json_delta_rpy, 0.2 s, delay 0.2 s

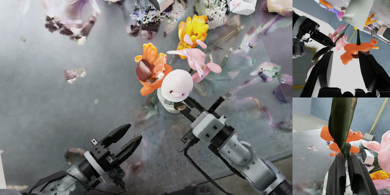R 316 -13 159, 65 76 4, 73 -64 25, 4. L 240 81 121, 70 -70 -12, 59 67 -46, 38. Camera 149 5 854, 23 6 -97, 5 -100 -6

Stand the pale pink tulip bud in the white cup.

{"right": {"position": {"x": 1.4, "y": 0.5, "z": -6.4}, "grip": 0.00}, "left": {"grip": 0.49}}
